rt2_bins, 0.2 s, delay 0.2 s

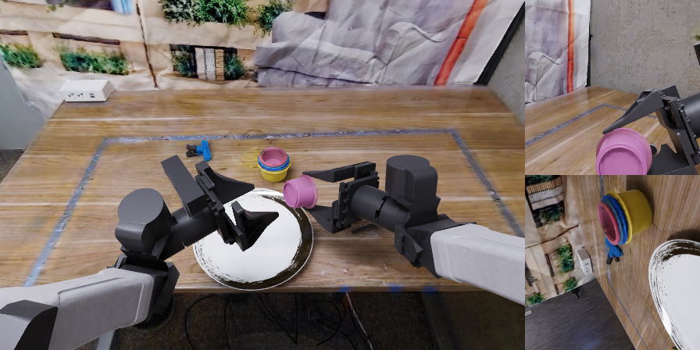R 410 -47 162, 74 56 -37, -46 3 -89, 61. L 367 42 181, 53 -84 8, -85 -53 1, 74. Camera 4 36 626, 70 0 -72, -2 -100 -2

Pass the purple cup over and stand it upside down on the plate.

0 131 130 129 128 127 128 67 128 128 127 128 129 129 1
